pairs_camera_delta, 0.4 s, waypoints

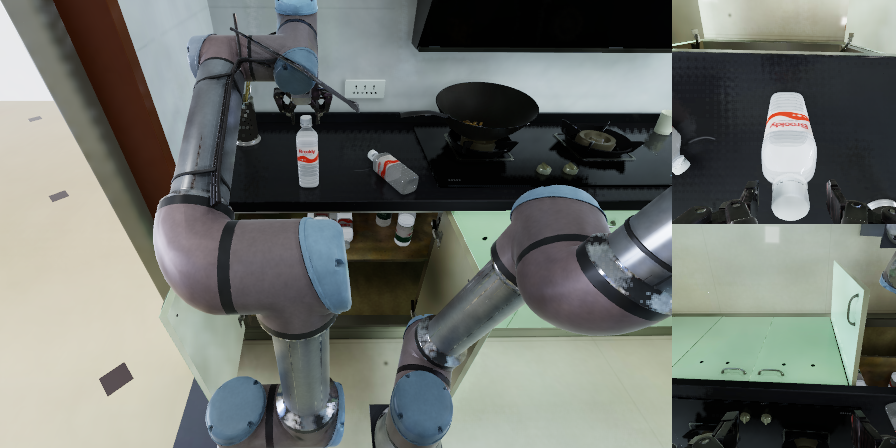R 537 -127 435, 10 33 94, -100 5 9, 88. L -82 -278 882, -3 41 91, -100 1 -4, 58. Camera 583, 1 -75 -66

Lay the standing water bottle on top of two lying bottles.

R: grip=+1 | L: position x=-1 y=+4 z=+19 rotation rx=-0.1 ry=-0.1 rz=-0.1 grip=-40
